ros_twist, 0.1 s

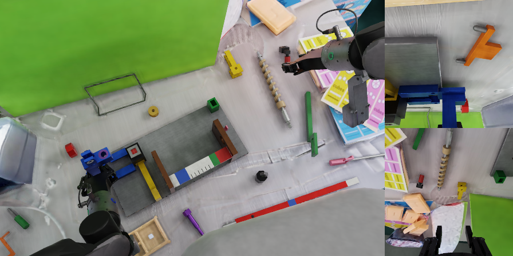R 422 -284 245, 50 8 -86, -16 99 0, 38. L 371 228 86, 71 11 -70, -15 99 0, 24. Camera 117 64 928, 32 -11 -94, -32 -95 0

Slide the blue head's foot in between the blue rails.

right_twist: {linear: {x: 0.000, y: 0.000, z: 0.000}, angular: {x: 0.00, y: 0.00, z: 0.00}}
right_gripper: {position: 0.038}
left_twist: {linear: {x: 0.005, y: -0.018, z: -0.001}, angular: {x: 0.00, y: 0.00, z: 0.00}}
left_gripper: {position: 0.000}
